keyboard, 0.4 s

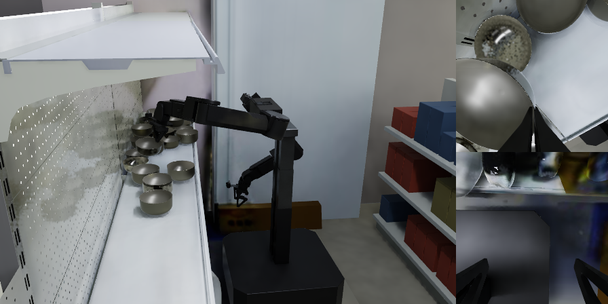R 55 1157 2297, -34 94 -4, -13 -1 99, 99. L -340 641 1930, -27 96 3, 58 14 81, 2. Base. Camera 795, 0 34 94, 100 0 0

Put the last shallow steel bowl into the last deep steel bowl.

L> d44 f3 s15 k2 l3 x2
